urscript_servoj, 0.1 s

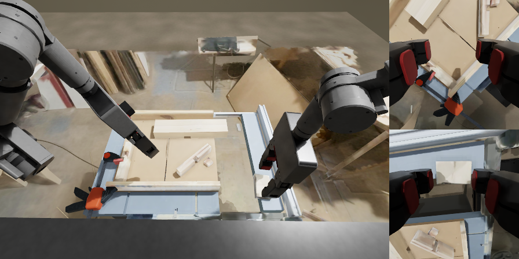R joints 20 76 130 102 105 -43 -11, 428 -266 73, 0 1 -100, -99 12 0, 93. L joints -144 -88 138 -112 -51 123 -29, 520 192 189, 17 -19 -97, -77 -64 -1, 106. Torso joints 582. Base. Camera 137 0 740, 62 1 -78, 1 -100 0
servoj([0.3489, 1.3267, 2.2621, 1.7868, 1.8285, -0.7496, -0.1853]) # right
rq_move(32) # right
servoj([-2.5216, -1.5356, 2.4011, -1.9574, -0.8834, 2.1511, -0.5144]) # left
rq_move(0) # left
set_torso([0.582])
set_base([0.000, 0.000, 0.0000])

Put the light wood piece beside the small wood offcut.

servoj([0.3301, 1.3390, 2.2400, 1.7854, 1.8069, -0.7200, -0.1735]) # right
rq_move(0) # right
